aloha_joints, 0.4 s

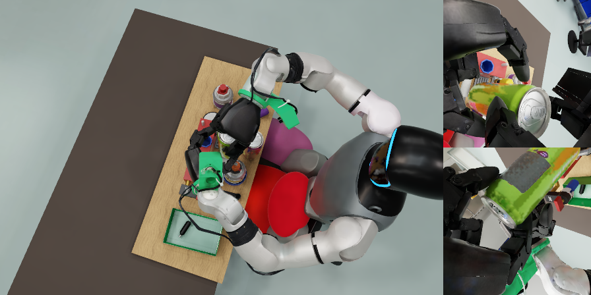R joints -83 -35 44 30 -27 -56 18, 330 11 316, 47 15 -87, -30 95 0, 56, tips 0 52 135, -3 118 128, -42 41 60. L joints -54 39 -24 10 -38 42 -30, 336 19 302, -44 -85 -27, -89 46 2, 70, tips -3 -43 133, -6 -125 128, -42 -41 59. Camera 259 236 1110, 9 -24 -97, -93 -36 0
[-0.941, 0.678, -0.418, 0.179, -0.669, 0.736, -0.527, 0.75, -0.003, -0.043, 0.133, -0.006, -0.125, 0.128, -0.042, -0.041, 0.059, -1.443, -0.603, 0.775, 0.522, -0.476, -0.985, 0.315, 0.59, 0.000, 0.052, 0.135, -0.003, 0.118, 0.128, -0.042, 0.041, 0.060]

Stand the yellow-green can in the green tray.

[-0.911, 0.652, -0.407, 0.107, -0.696, 0.781, -0.463, 0.82, -0.003, -0.043, 0.133, -0.006, -0.125, 0.128, -0.042, -0.041, 0.059, -1.443, -0.603, 0.775, 0.522, -0.476, -0.985, 0.314, 0.12, 0.000, 0.053, 0.135, -0.003, 0.118, 0.128, -0.042, 0.041, 0.060]
